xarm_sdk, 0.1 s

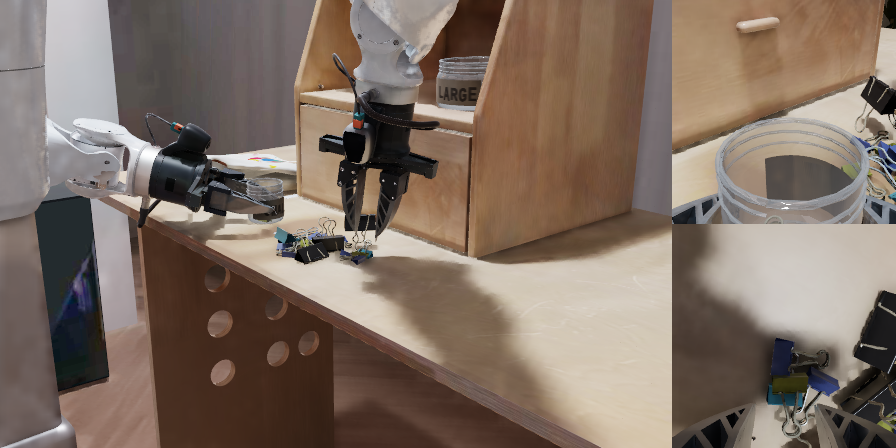R 404 -118 38, -4 11 -99, -42 90 12, 27. L 381 73 35, 69 -68 -26, -70 -71 0, 50. Camera -197 -792 323, 61 74 -29, 77 -64 -1
right.set_servo_cartesian([404.0, -118.2, 37.9, 173.1, 0.5, -154.8])
right.set_gripper_position(257)
left.set_servo_cartesian([381.1, 72.9, 35.1, 179.4, -75.1, -44.2])
left.set_gripper_position(483)

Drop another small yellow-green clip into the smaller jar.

right.set_servo_cartesian([400.5, -118.8, 31.7, 173.0, 0.5, -156.0])
right.set_gripper_position(258)
left.set_servo_cartesian([381.0, 73.0, 35.2, 179.8, -75.2, -44.6])
left.set_gripper_position(86)
